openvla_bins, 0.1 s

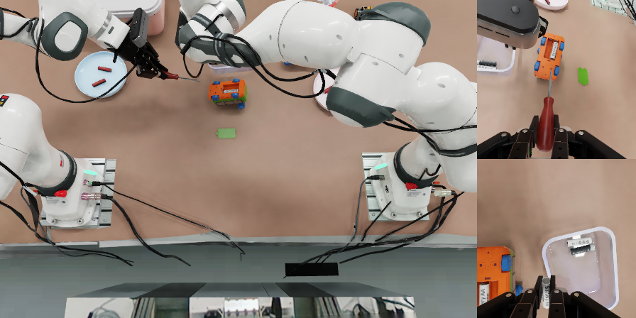R -60 -335 1058, 15 23 96, 10 -97 21, 13. L -234 -267 986, 59 36 72, 7 87 -49, 23. Camera 1030, -1 -28 -96

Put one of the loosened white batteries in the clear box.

131 118 136 127 117 123 0 128 128 128 128 128 127 1
